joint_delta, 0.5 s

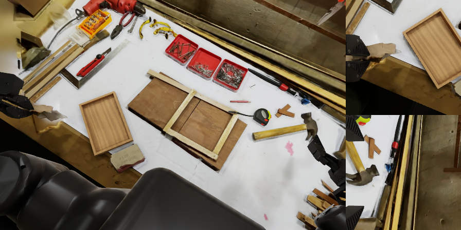R joints 5 -14 -22 -139 12 75 48, 477 -354 135, 78 19 -59, 23 -97 0, 108. L joints 92 27 92 -137 4 6 -86, 67 525 189, 0 0 -100, -93 -36 0, 9. Camera 132 38 771, 24 14 -96, 50 -87 0

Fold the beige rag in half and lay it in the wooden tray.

L532532516460489355516491
